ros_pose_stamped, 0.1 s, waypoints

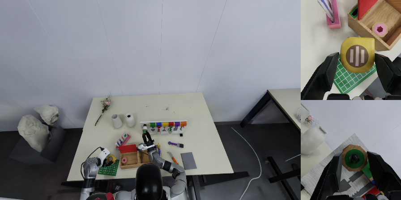R 396 31 179, 91 31 27, -1 -64 77, 37. L 248 283 106, 39 -41 -82, -71 -70 2, 56. Camera -54 -19 1076, 65 0 -76, -4 -100 -3
right_pose: {position: {x: 0.3960, y: 0.0314, z: 0.1785}, orientation: {x: 0.490, y: 0.355, z: 0.762, w: 0.232}}
right_gripper: {position: 0.0372}
left_pose: {position: {x: 0.2479, y: 0.2835, z: 0.1060}, orientation: {x: 0.882, y: -0.365, z: 0.273, w: 0.122}}
left_gripper: {position: 0.0562}

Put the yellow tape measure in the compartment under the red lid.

right_pose: {position: {x: 0.4037, y: 0.0326, z: 0.1777}, orientation: {x: 0.496, y: 0.355, z: 0.759, w: 0.227}}
right_gripper: {position: 0.0000}
left_pose: {position: {x: 0.2511, y: 0.2231, z: 0.1266}, orientation: {x: 0.841, y: -0.451, z: 0.246, w: 0.169}}
left_gripper: {position: 0.0152}
